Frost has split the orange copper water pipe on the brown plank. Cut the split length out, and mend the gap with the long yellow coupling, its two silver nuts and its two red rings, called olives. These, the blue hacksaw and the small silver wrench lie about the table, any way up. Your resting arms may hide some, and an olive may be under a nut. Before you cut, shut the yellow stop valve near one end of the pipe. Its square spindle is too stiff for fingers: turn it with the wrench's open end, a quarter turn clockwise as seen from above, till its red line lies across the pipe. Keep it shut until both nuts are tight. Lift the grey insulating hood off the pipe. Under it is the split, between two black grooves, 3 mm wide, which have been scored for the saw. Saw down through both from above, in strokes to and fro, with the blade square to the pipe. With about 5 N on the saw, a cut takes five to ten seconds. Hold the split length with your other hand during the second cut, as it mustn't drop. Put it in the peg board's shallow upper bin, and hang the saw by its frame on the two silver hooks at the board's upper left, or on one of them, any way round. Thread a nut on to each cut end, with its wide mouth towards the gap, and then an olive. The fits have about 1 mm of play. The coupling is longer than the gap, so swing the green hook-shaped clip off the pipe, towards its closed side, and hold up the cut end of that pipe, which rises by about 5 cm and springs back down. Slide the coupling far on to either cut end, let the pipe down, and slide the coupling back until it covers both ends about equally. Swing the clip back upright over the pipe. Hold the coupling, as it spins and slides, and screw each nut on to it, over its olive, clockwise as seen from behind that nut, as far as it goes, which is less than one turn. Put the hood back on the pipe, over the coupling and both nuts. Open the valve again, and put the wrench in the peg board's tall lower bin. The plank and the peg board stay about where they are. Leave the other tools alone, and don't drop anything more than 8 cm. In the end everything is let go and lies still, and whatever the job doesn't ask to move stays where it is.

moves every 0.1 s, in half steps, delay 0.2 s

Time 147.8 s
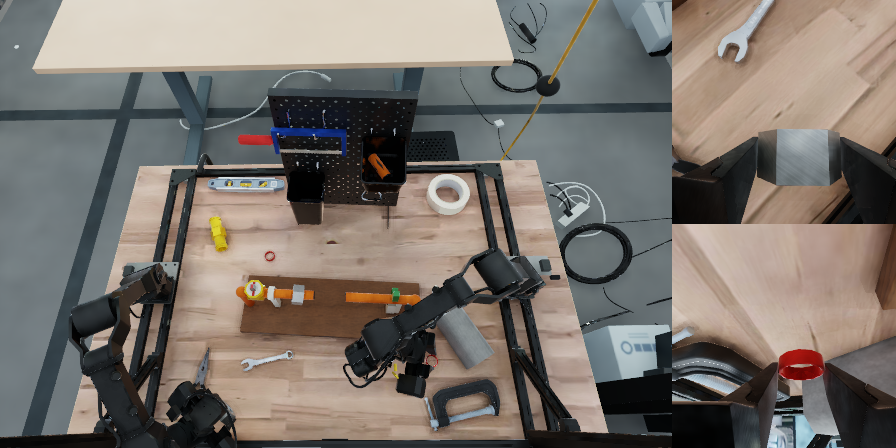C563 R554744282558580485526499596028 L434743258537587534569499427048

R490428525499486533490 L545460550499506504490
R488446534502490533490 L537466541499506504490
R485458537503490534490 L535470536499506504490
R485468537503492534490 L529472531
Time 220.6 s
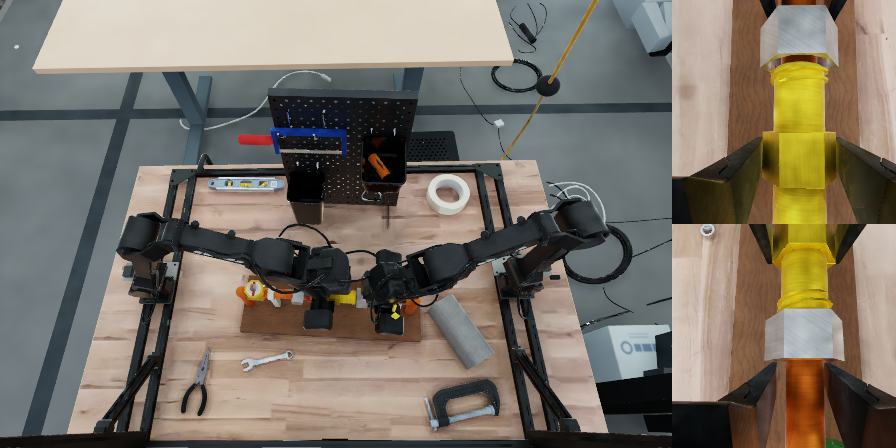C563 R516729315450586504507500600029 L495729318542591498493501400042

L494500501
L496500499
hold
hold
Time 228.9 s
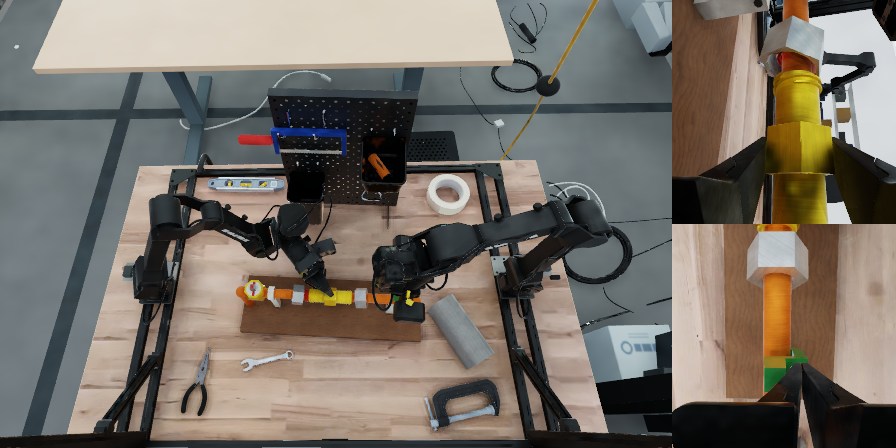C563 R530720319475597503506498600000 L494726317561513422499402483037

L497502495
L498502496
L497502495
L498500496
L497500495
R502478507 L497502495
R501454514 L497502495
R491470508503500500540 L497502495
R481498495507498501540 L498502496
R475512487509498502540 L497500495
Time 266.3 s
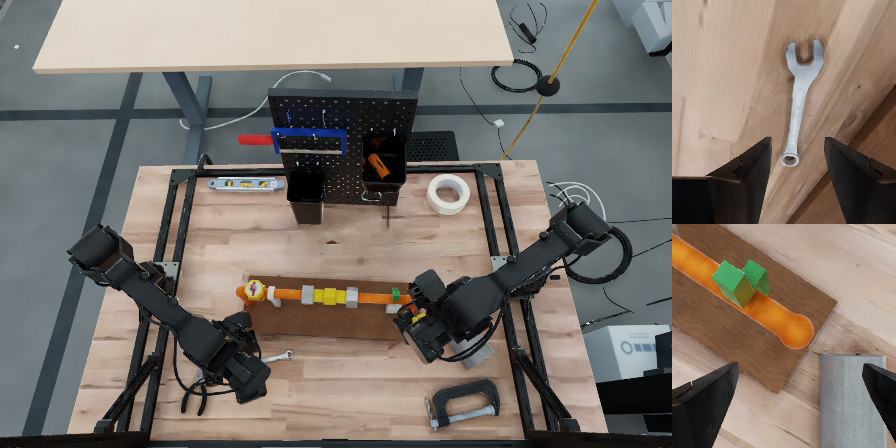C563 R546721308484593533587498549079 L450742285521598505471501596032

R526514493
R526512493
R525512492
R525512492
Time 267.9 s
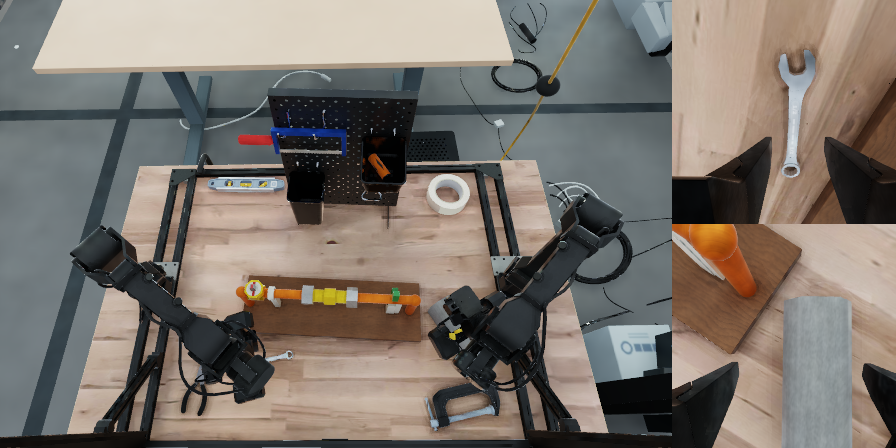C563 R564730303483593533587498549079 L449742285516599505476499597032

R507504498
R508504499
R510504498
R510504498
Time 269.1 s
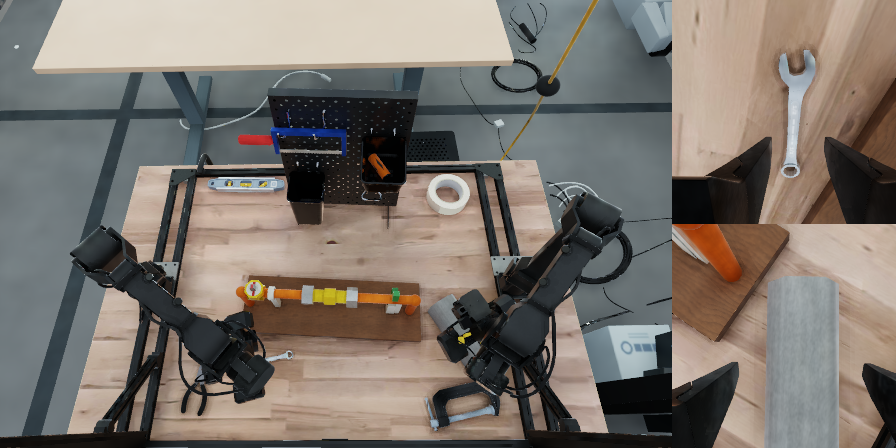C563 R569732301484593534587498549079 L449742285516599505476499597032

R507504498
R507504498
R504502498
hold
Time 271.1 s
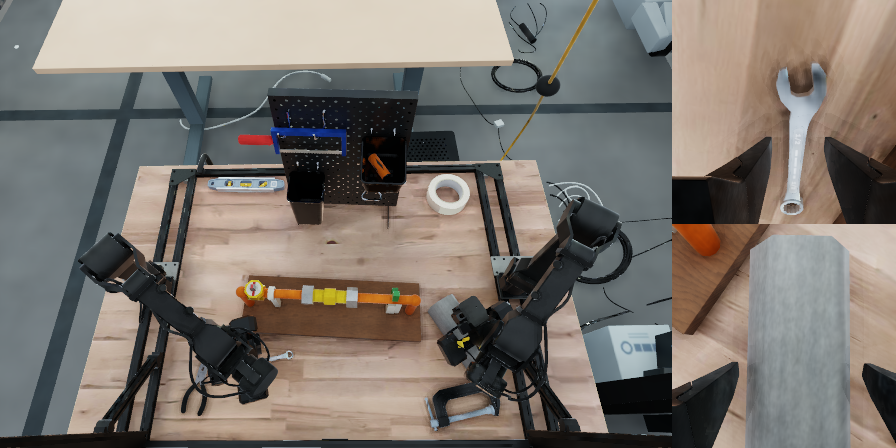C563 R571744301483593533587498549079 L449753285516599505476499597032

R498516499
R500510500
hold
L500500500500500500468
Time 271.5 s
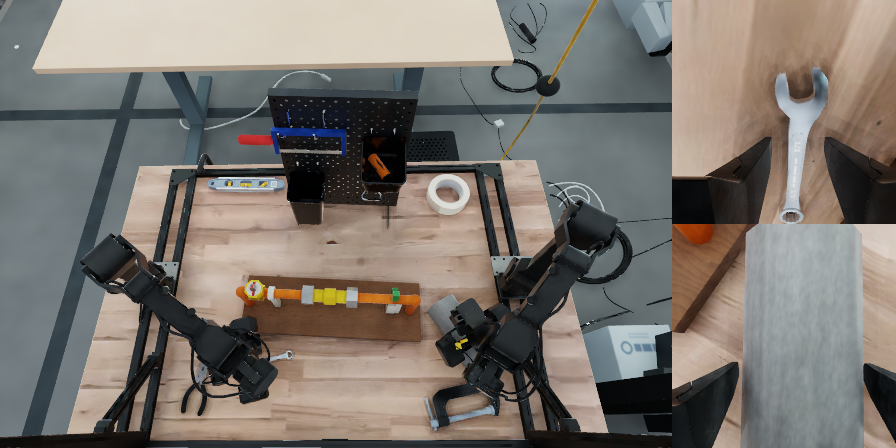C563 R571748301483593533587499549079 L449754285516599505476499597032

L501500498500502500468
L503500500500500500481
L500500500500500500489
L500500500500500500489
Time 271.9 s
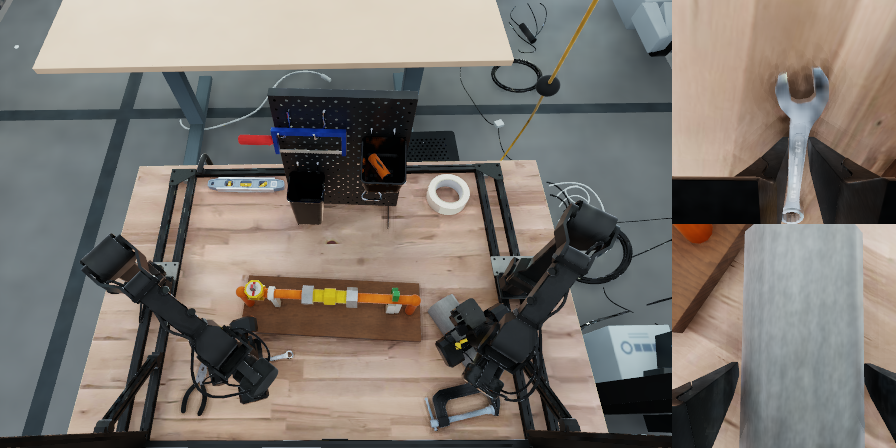C563 R571748301483593533587499549079 L449754285516599505476499597011

L499500502500500500489
R500500500500502500473
R498500499500502500473
R500498497500500500483
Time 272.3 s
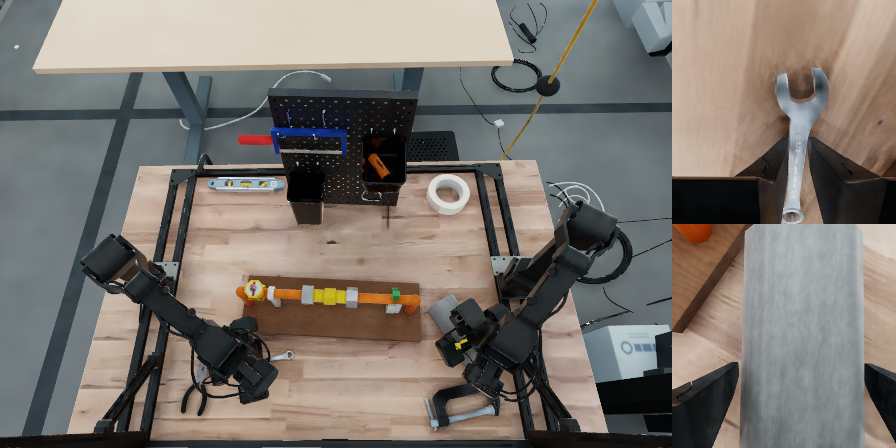C563 R571748301483593533587498549074 L449754285516599505476499597011

R500498500500500500487
R502500501500500500487
R500500500500500500487
R500468500 L501468498
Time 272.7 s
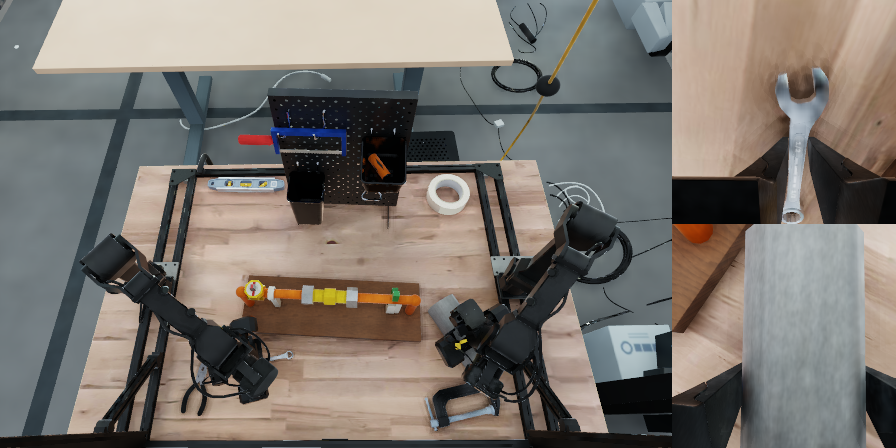C563 R571748301483593533588498548066 L449754285516599505476499597011

R500436500 L500436500
R500450500 L500450500
R500482500 L500484500
hold
hold
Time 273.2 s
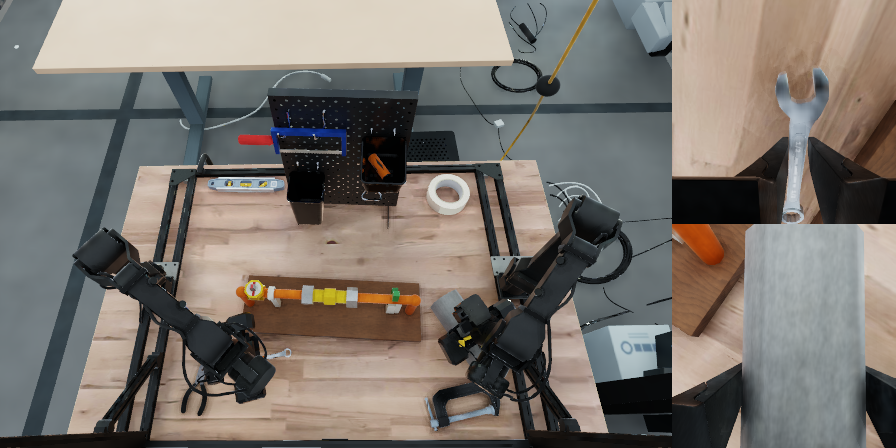C563 R571740301484593534588498548066 L449746285516599505476499597011

hold
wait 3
R485462474497498503490
R470424452496498505490
R464424455496500505490
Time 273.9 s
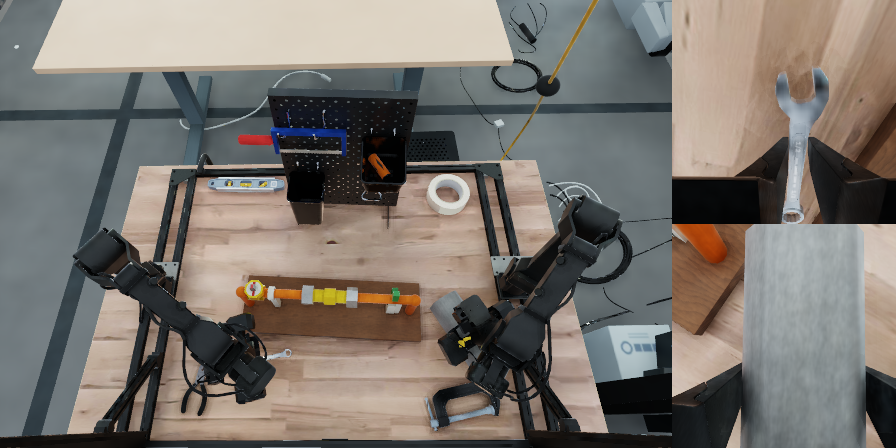C563 R570739300483593533587499548066 L449746285516599505476499597011

R467446470496500505490
R454456480496496507490
R435452478493492512490
R445466485494492511490
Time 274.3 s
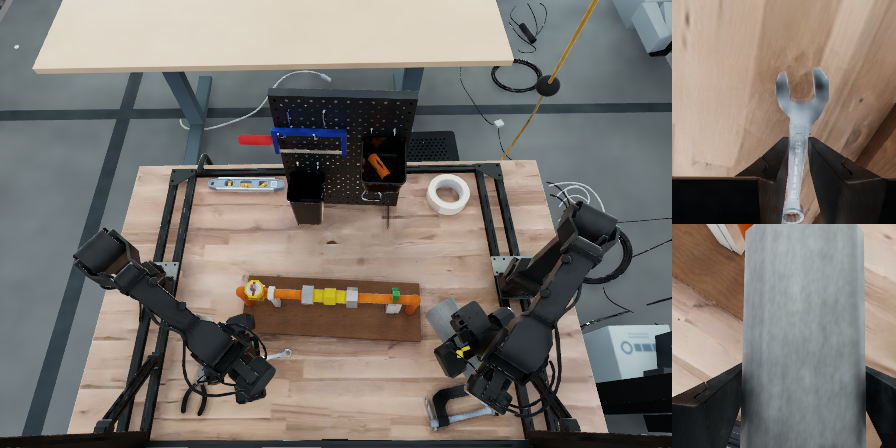C563 R564726293480593531587503549066 L449746285516599505476499597011

R463482495496494507490
R473490498498494506490
R471488497498494506490
R470486496496494507490
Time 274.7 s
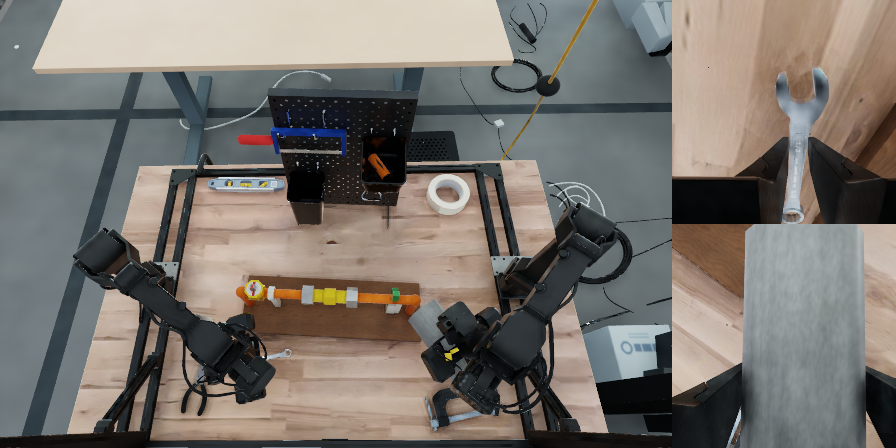C563 R554721290473593527584509553066 L449746285516599505476499597011

R471488497498494506490
R471488497496494507490
R471488497495494506490
R473490498498492506490
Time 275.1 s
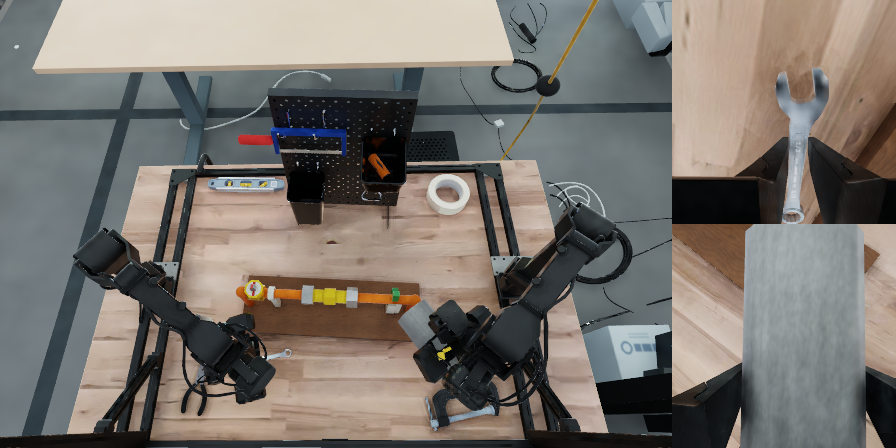C563 R549718290468592523582514556066 L449746285516599505476499597011

R472488500499492504490
R473488501499492504490
R470488501498492506490
R470490501499492504490
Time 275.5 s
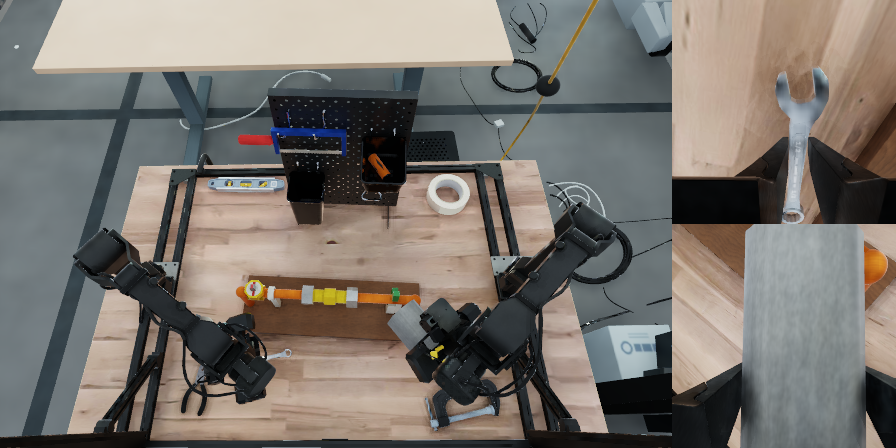C563 R543716290464591520578518560066 L449746285516599505476499597011

R472488500498492506490
R473488501499492507490
R474490500501492506490
R475488508500492503490
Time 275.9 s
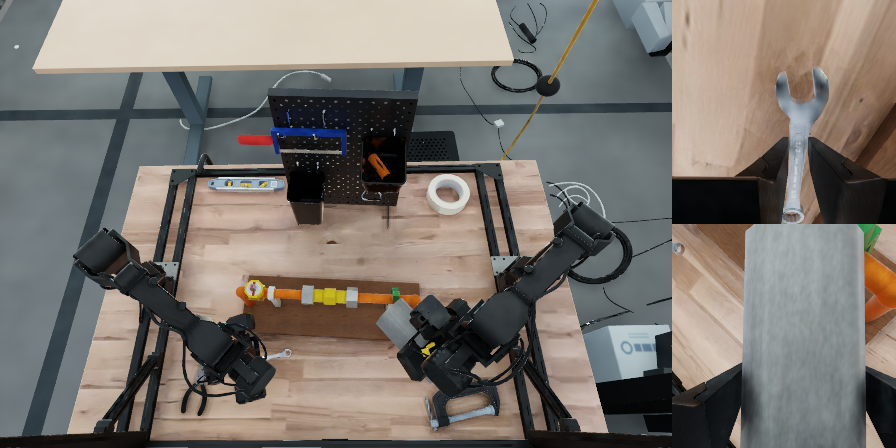C563 R537714290460590517574521564066 L449746285516599505476499597011

R474488512500490503490
R474492512502490504490
R474490512502490504490
R474490512502490504490
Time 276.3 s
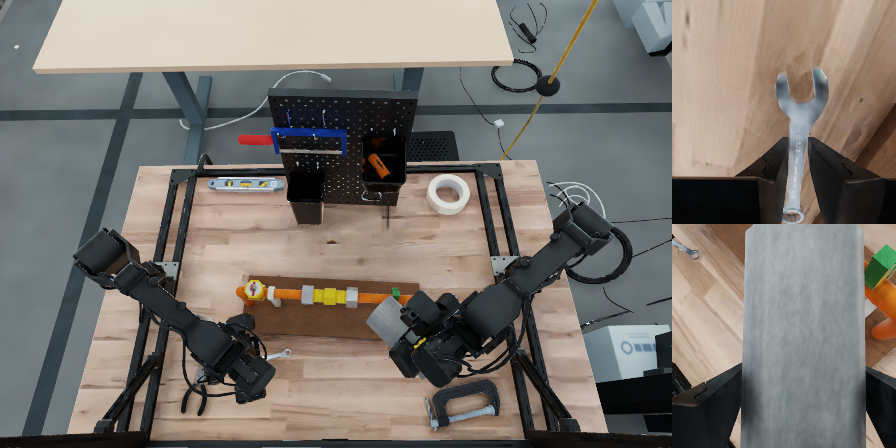C563 R532713292457589515569523568066 L449746285516599505476499597011

R473490514500490503490
R474490512500490503490
R477490512500492503490
R477490512502490504490
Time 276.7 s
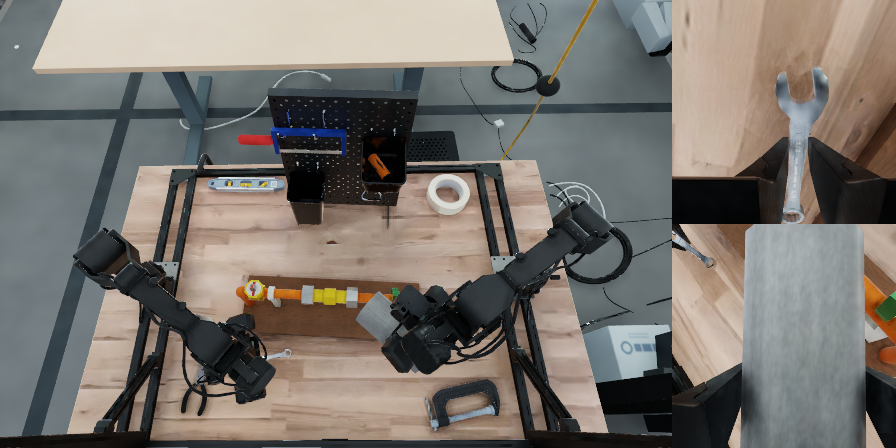C563 R527711294454588512564523573066 L449746285516599505476499597011

R477490515503490503490
R476492517504490501490
R476492517503490500490
R476492517503488500490
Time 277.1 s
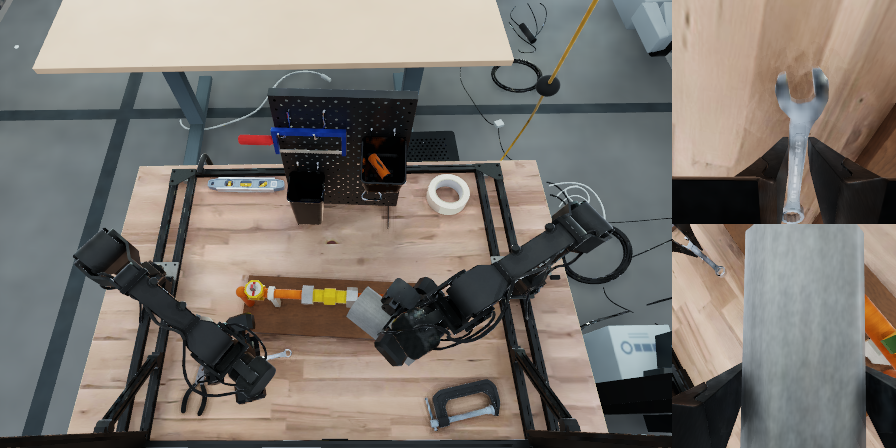C563 R523709297452587510559523578066 L449746285516599505476499597011

R476492517503488503490
R477492512503490503490
R479492513503490500490
R477492515504490498490
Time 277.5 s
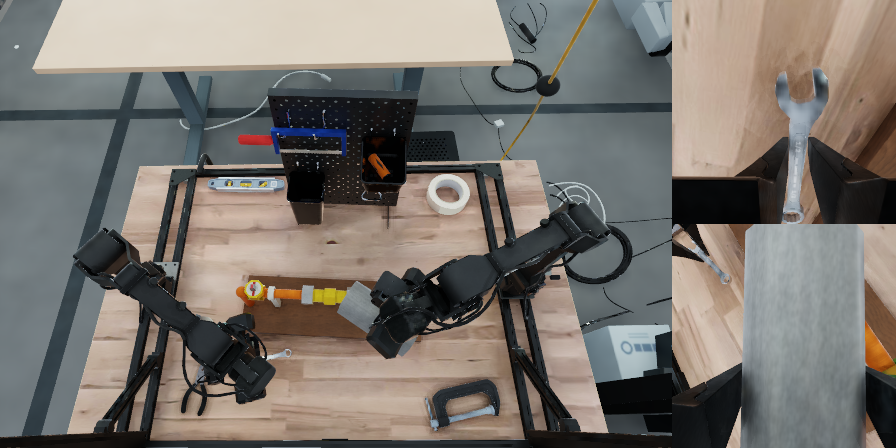C563 R518708301451587508553522582066 L449746285516599505476499597011

R476490517504490498490
R476492517504490498490
R476490517506488499490
R476492517506488499490
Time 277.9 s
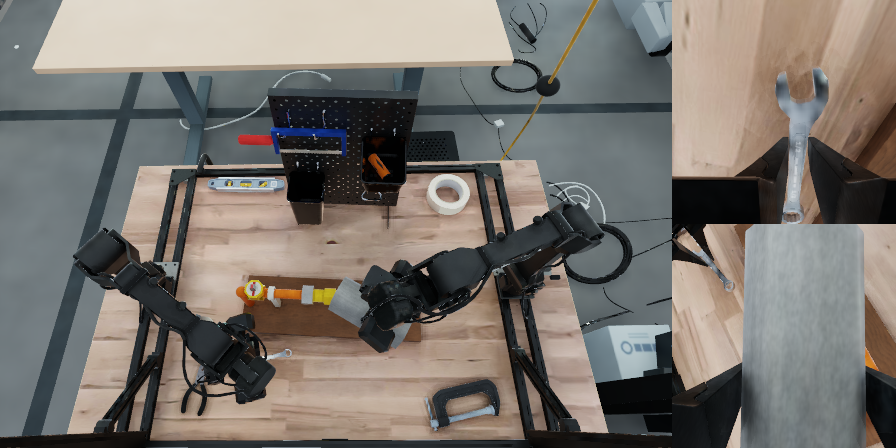C563 R514706304451587507547520586066 L449746285516599505476499597011

R477492515504488498490
R477492515504490498490
R477492515505490497490
R478494518505488497490
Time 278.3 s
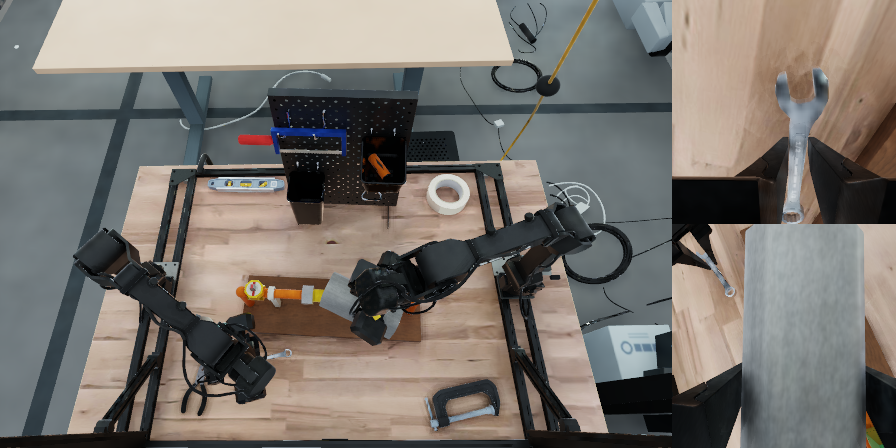C563 R509705307452588506540516590066 L449746285516599505476499597011

R478492518505488497490
R476492517505488497490
R477494515505488497490
R476498514505488497490
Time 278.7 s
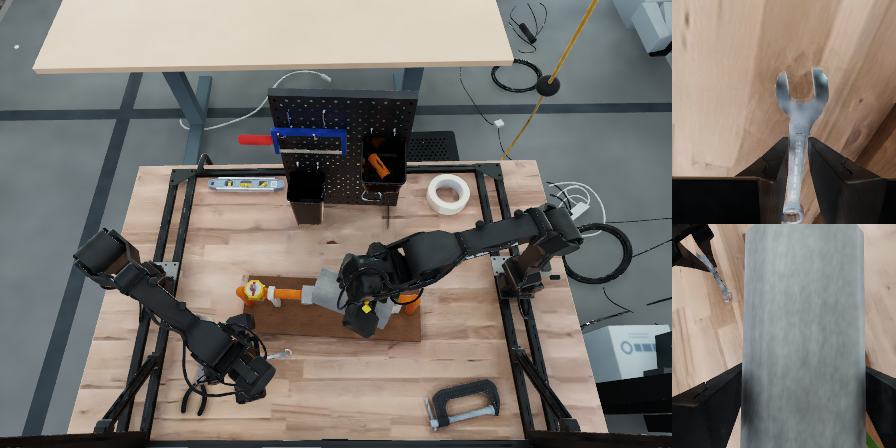C563 R505704311454589505533512593066 L449746285516599505476499597011

R477502512507488495490
R476504514507488495490
R474506515504488495490
R476506514504488495490
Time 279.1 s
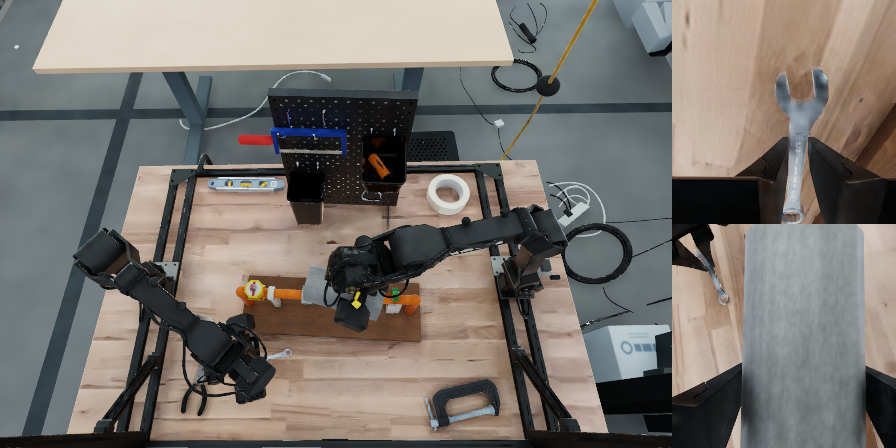C563 R500704313456590504526508596066 L449746285516599505476499597011

R481512510505488497490
R482518509507488495490
R481522508507488495490
R481520508504490495490
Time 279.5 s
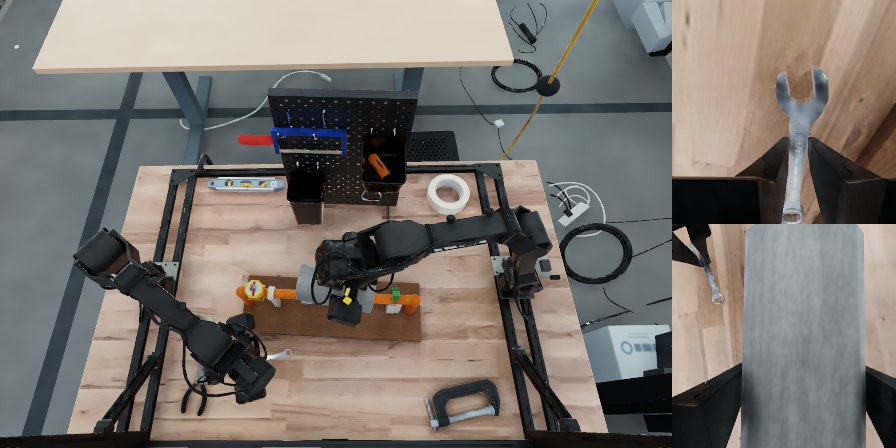C563 R496706316459591504518504598066 L449746285516599505476499597011

R482520506504488495490
R484522507504488495490
R490526502503492497490
R496528502
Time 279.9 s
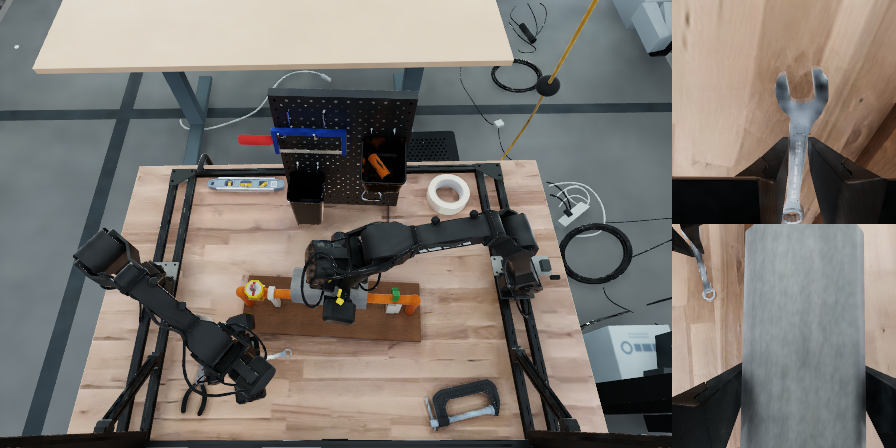C563 R492710317462592503510500600066 L449746285516599505476499597011

R498530499
R498528499
R498528499
R499528502
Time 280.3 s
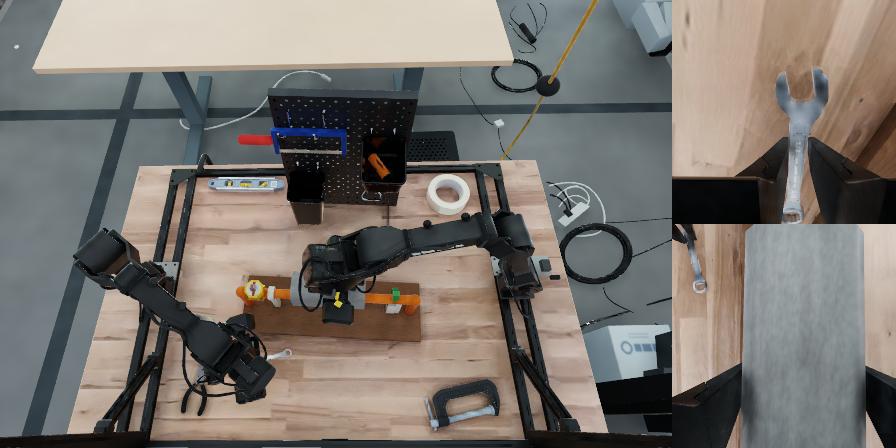C563 R492716318463593503507499600066 L449746285516599505476499597011

R500530500
R500522500
R498520499
R497524500
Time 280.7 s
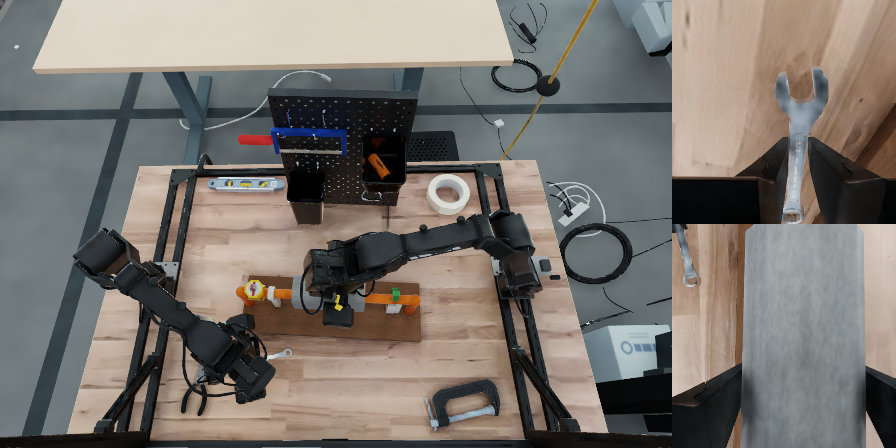C563 R492722318463593503507499600066 L449746285516599505476499597011

R500520500
R500512500
R500508500
R497506500
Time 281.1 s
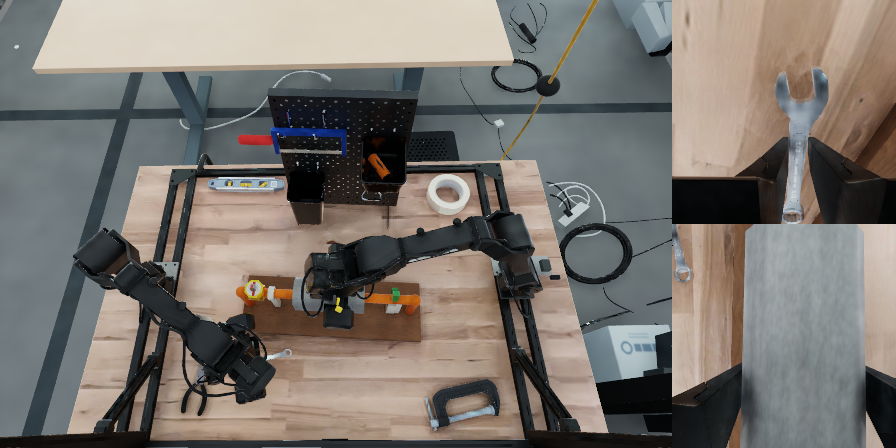C563 R492726318463593503507499600066 L449746285516599505476499597011

R500506500
hold
R500500500500500500515
R500500500500500500515
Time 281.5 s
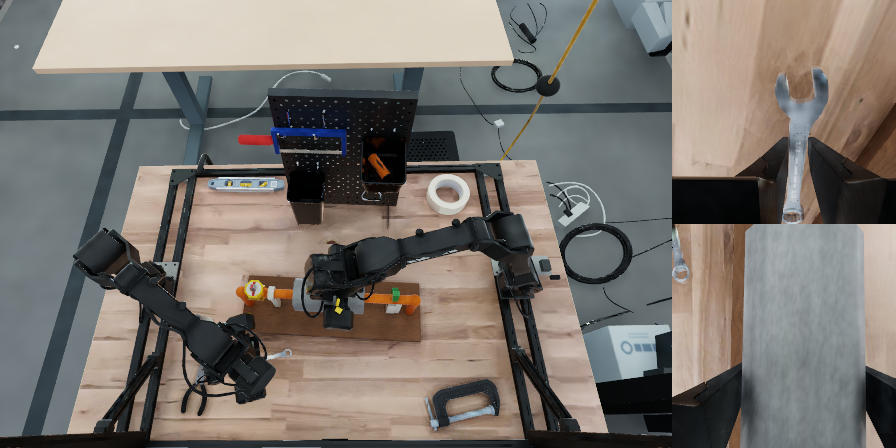C563 R492727318463593503507499600066 L449746285516599505476499597011

R500500500500500500512
hold
hold
hold
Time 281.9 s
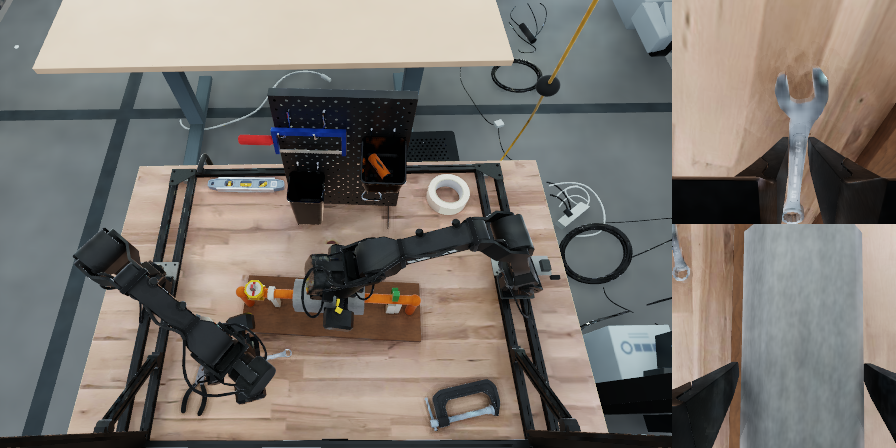C563 R492727318463593503507500600079 L449746285516599505476499597011

hold
R500456500
R503412500
R500424500
R500466500
R500496500
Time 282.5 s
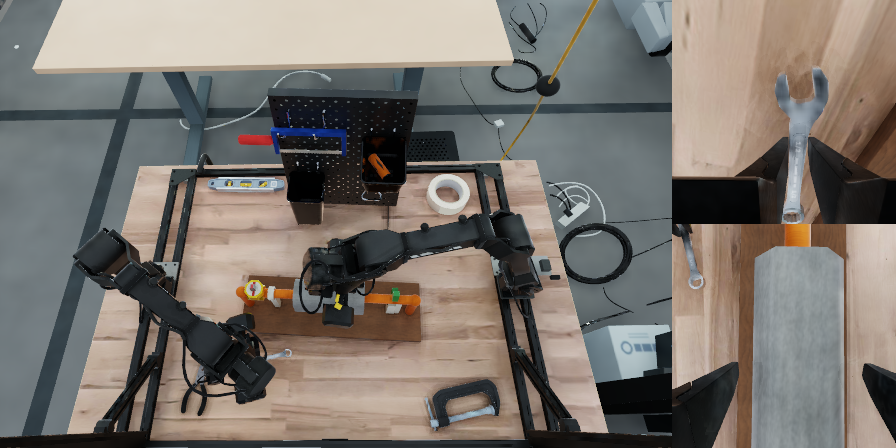C563 R492717318463593503507500600079 L449746285516599505476499597011

hold
hold
hold
hold
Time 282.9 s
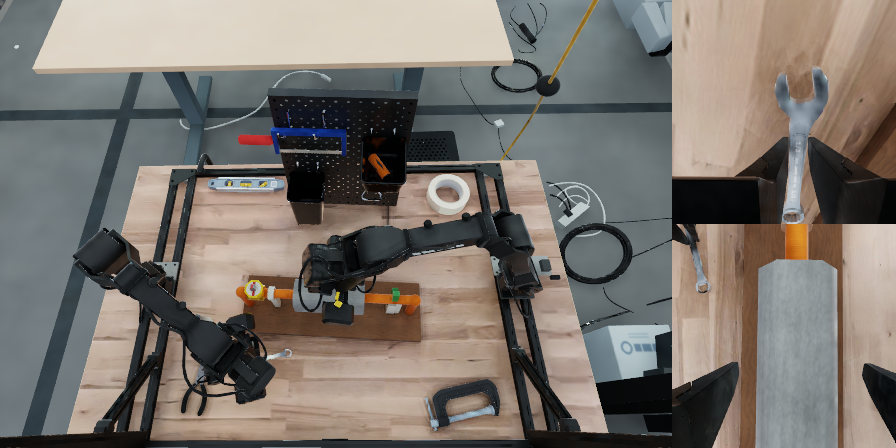C563 R492715318463593503507500600079 L449746285516599505476499597011

R530482499 L501464508498494496490
R558466499500500503500 L501430514495488491490
R554466498 L503438515495490491490
R537480499 L500464518498494493490
R527486499 L502478520498496496490
R525486498 L502478520498496496490
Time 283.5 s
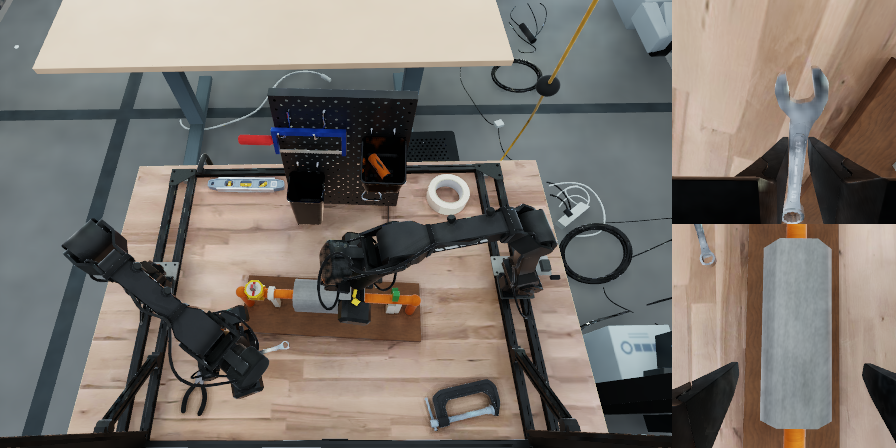C563 R500709317462592503506500600079 L449736287521598503470503595011

R525484498500500503500 L500476518498496496490
R524486499 L500476518498496496490
R526486500 L500476518498494496490
R525486498 L500478516
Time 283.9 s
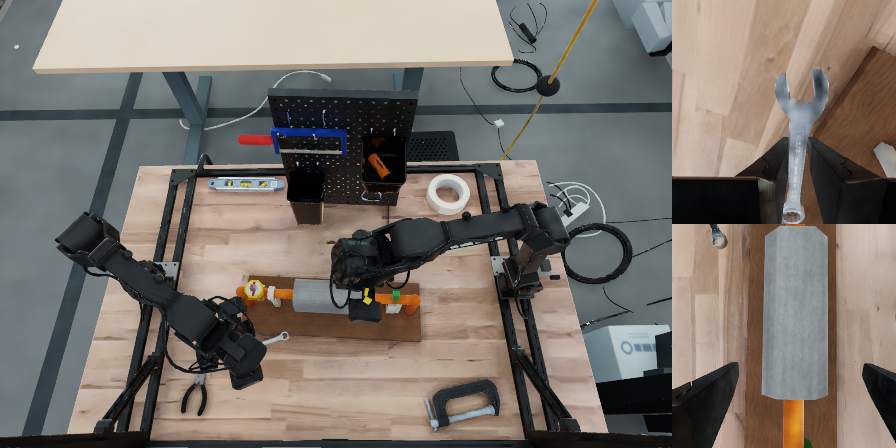C563 R505706317461592503506500600079 L449732291523597502468505594011

R524484499 L502478517498496496490
R524486499 L502478517498496496490
R526486500 L502476520498494496490
R527486499 L500476518497496497490
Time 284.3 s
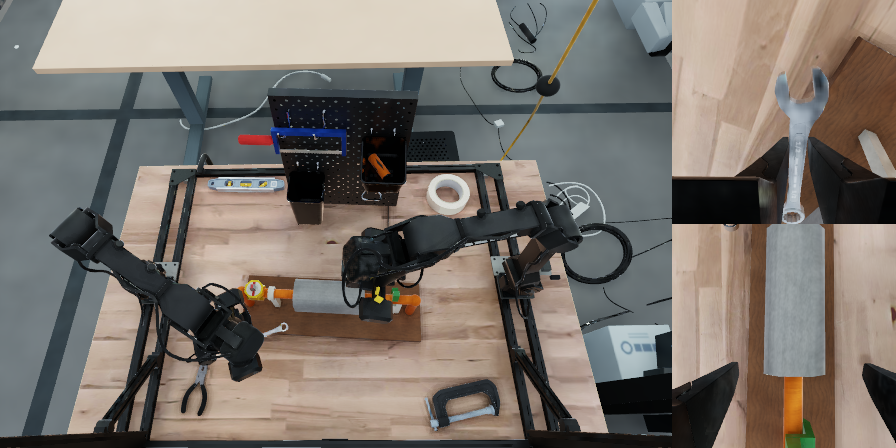C563 R510703316460592503506500600079 L450727295526597502465507593011

R525484498500500503500 L502476520498496496490
R524484499 L502478520498496496490
R526486500 L500476518498494496490
R524486499 L500478516497496497490
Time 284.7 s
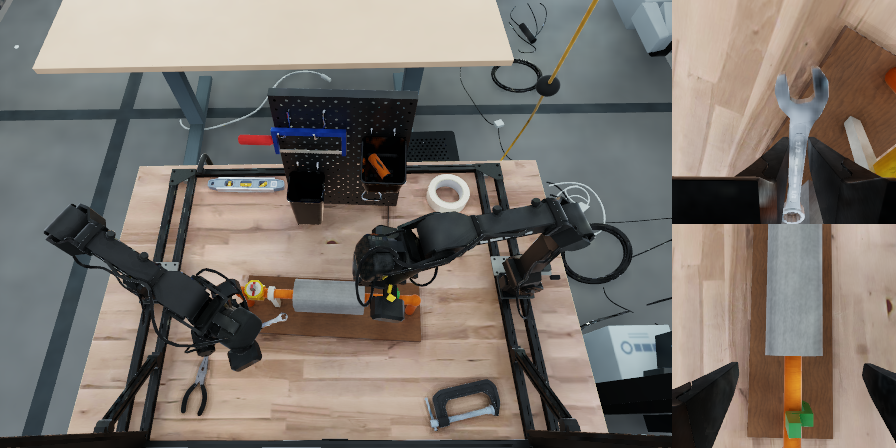C563 R515700316460591503506499600079 L450723299528596502462509592011

R554468498 L504450542494490492490
R583450496500500503500 L505424566493484489490
R571458496 L502436554495486491490
R540478499 L501462527497492495490
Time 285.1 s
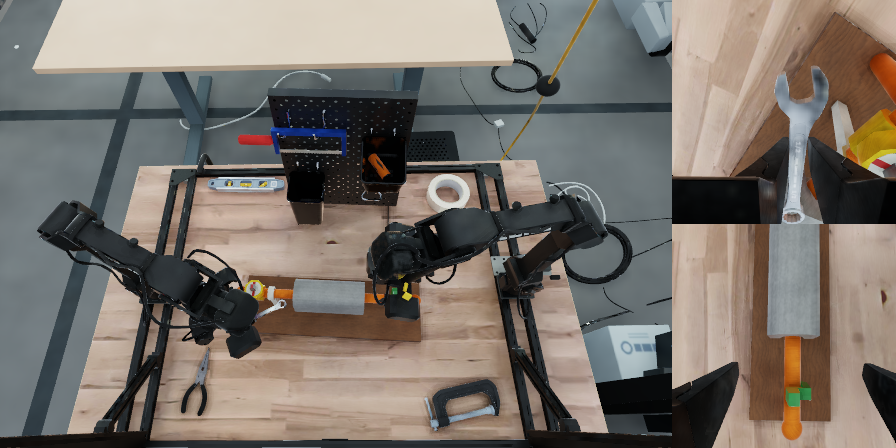C563 R523695316459591503506499600079 L450715305532595501457514589011

R520500501502502501500 L499478517
R516508500 L502476520497496497490
R511514499500500503500 L502478520
R510512500 L500478518497496497490
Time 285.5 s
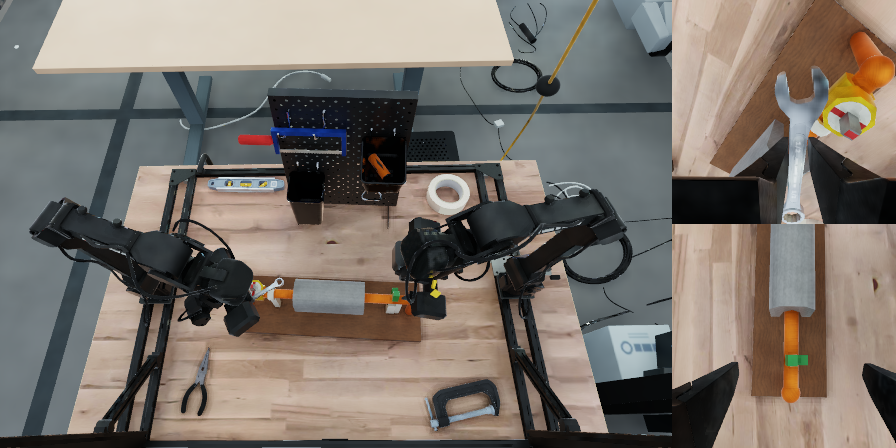C563 R531691315457590504507499600079 L450707312535594501452517586011

R511514499499500504500 L500478518497494497490
R513514500 L502474520497494497490
R513514500500500503500 L502474520498494499490
R510512500 L500478518498496499490
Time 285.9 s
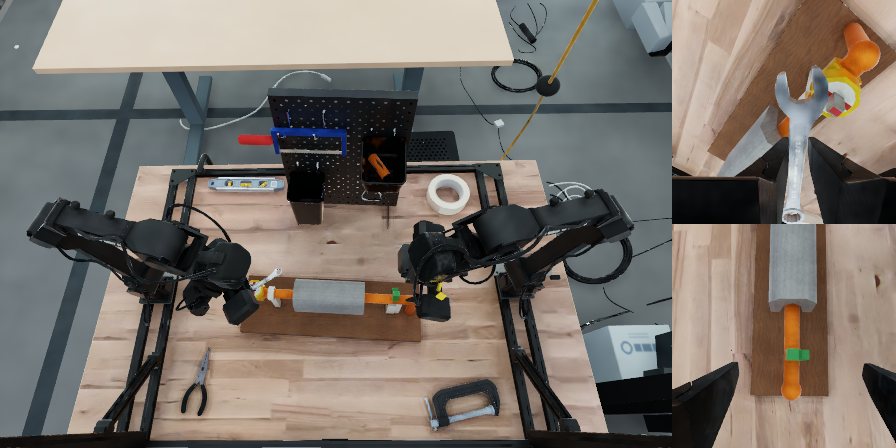C563 R534694315455589504506499600079 L451703316536593500449520584011

R508510499500500503500 L501482521497492497490
R507508501 L501484524495490496490
R507506501 L501484524494488498490
R506508499 L501486524494488498490
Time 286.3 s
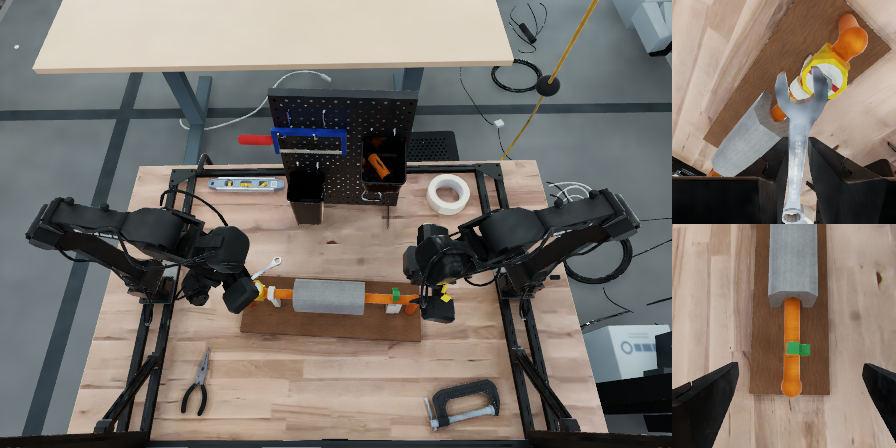C563 R536696315454589504506499600079 L451699320537593500446522581011

R506508499500502503500 L501496524493484499490
R506508499 L502508525493480502490
R506508499 L502514523492480504490
R504506501 L502518520492480504490
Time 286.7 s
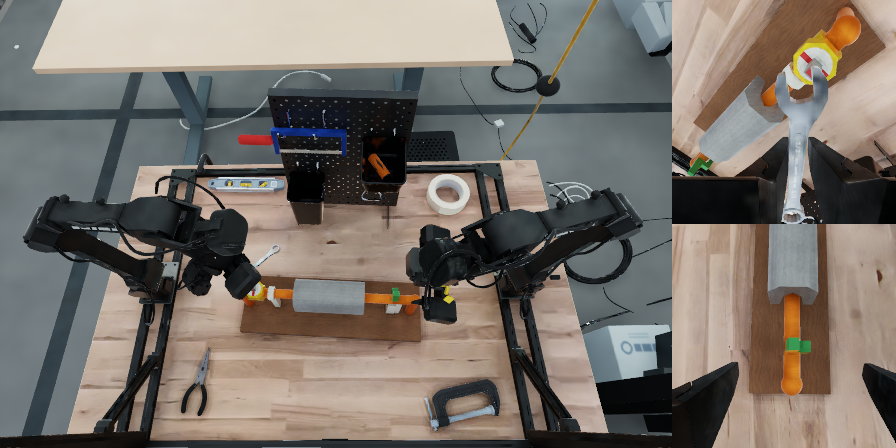C563 R537697315453588504507499600079 L451697325538593500438525574011

R506508499500500503500 L502522517492480506490
R507508501 L500526516492478509490
R504508501 L500528516494478511490
L501526514495478512490
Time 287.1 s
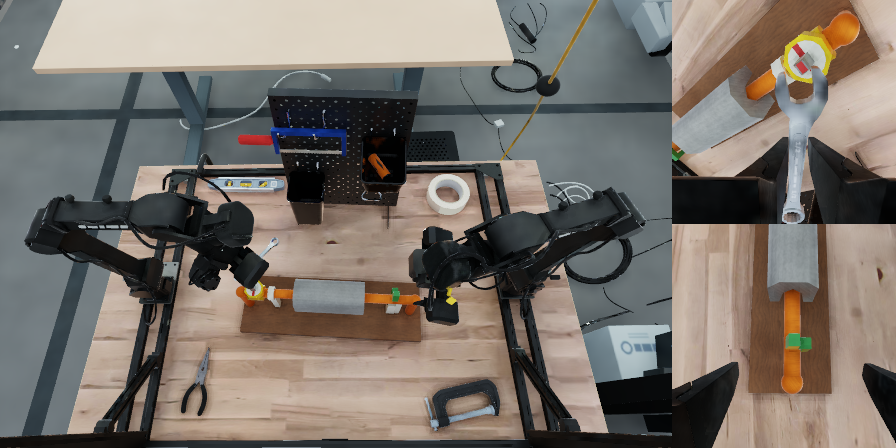C563 R538699315452588504507499600079 L451701329534594500427527563011

L501526514496478515490
L500524513496480515490
L501516508498488509490
L501512508501488508490
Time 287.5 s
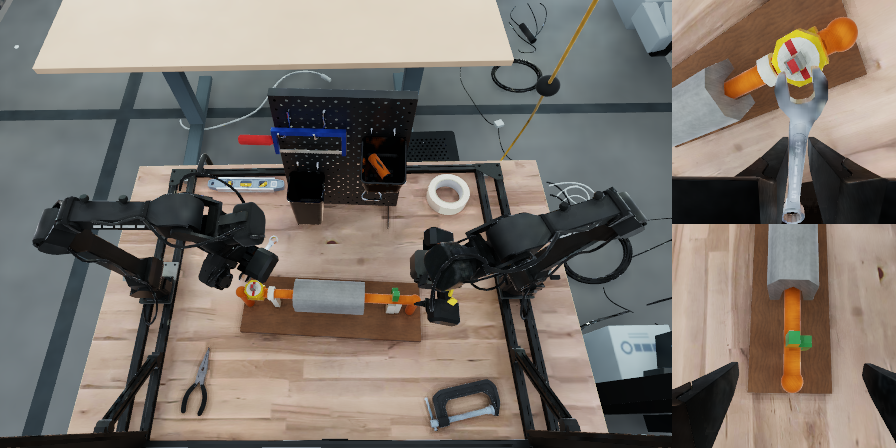C563 R538700315452587504507499600079 L451706331526597502416522550011

L500516510501486511490
L500518510500484513490
L501514508500486510490
L499514507500488510490
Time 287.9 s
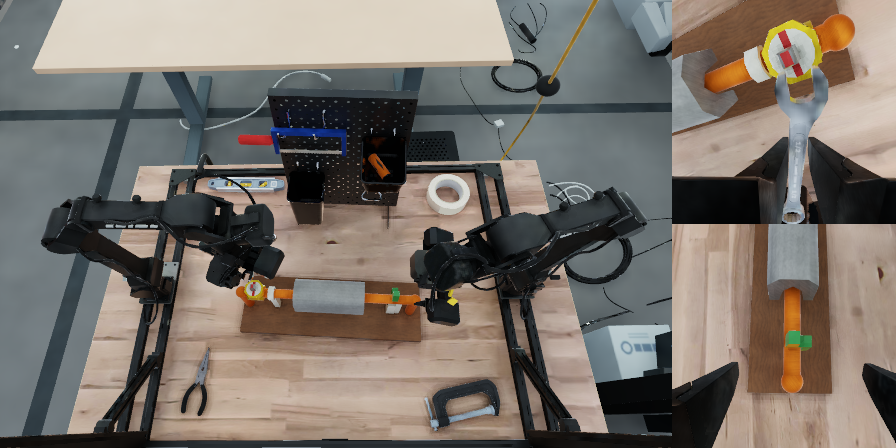C563 R538700315452587504507499600079 L451709333518598504410515542011

L501512508500488510490
L501512508501490508490
L499510507501490508490
L502506504501494506490
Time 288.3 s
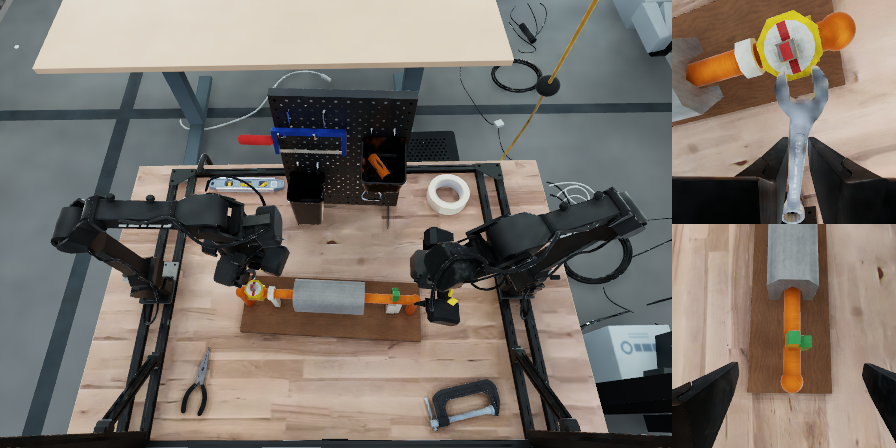C563 R538700315452587504507499600079 L450712335511599505406509534011

L500508503501494506490
L502506504501494506490
L499508504501492506490
L501508506501492506490
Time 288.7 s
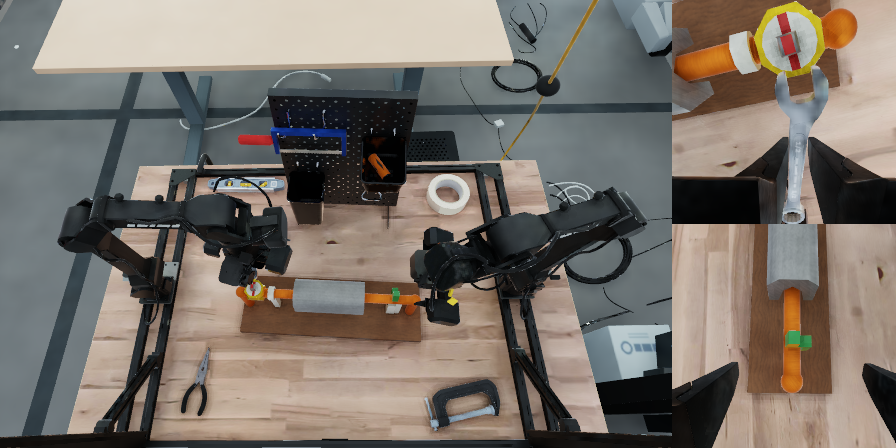C563 R538700315452587504507499600079 L450713335506600505404504529011

L499508504501492506490
L500506503501494506490
L500506503
L500508503
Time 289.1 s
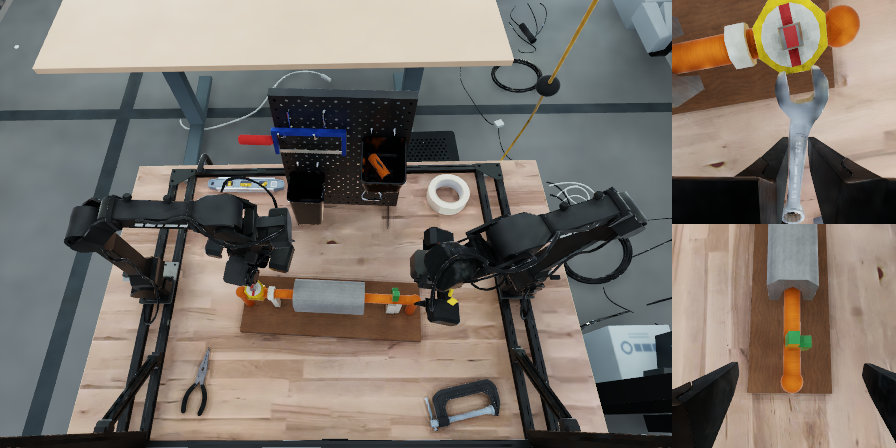C563 R538700315451587504507499600079 L450715336502600506403500524011

L500510500
L500508500
L500508500
L500508500
